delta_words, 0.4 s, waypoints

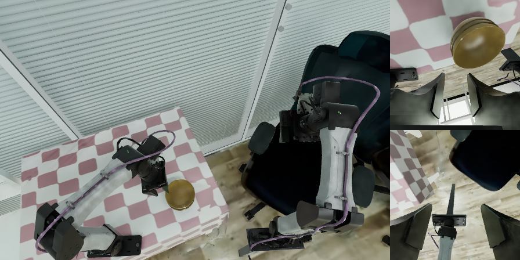R 341 656 392, -2 89 45, 100 1 3, 87. L -133 812 258, 23 97 5, 95 -23 21, 40. Camera 953, -1 84 55, 100 1 0

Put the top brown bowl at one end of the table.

L right 8 down 54 near 7 tipaway 0 close 1
